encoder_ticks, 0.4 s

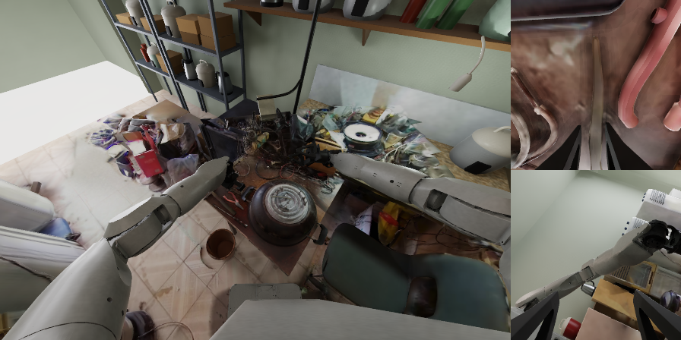R joints -59 -42 90 62 -107 -38 79, 626 -109 320, -8 96 25, 29 27 -92, 69. L joints 45 30 -68 -58 -37 -7 67, 643 214 15, 1 2 -100, -82 58 1, 22. Torso joints -128. Base. Head 0 54. Camera 159 62 837, 59 0 -80, 0 -100 -1
1372,1574,3069,2758,834,1611,2945,69,2558,2388,1278,1388,1630,1965,2816,22,-128,0,0,2048,2048,2661

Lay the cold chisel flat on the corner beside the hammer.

1372,1574,3069,2758,834,1611,2945,70,2566,2413,1294,1328,1654,1970,2867,64,-128,0,0,2048,2048,2661
